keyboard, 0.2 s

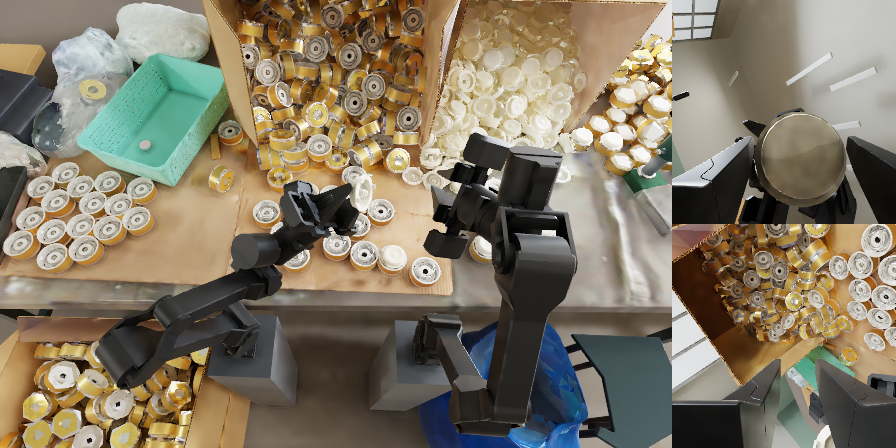R 174 530 371, -30 52 80, -28 75 -60, 22. L 39 549 361, 75 -60 29, -50 -79 -35, 57. Camera 940, 1 88 48, 100 -1 0

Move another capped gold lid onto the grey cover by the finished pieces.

R> a1 f28 w16 q9 l12 x1 L> a2 f1 w4 q1 x4
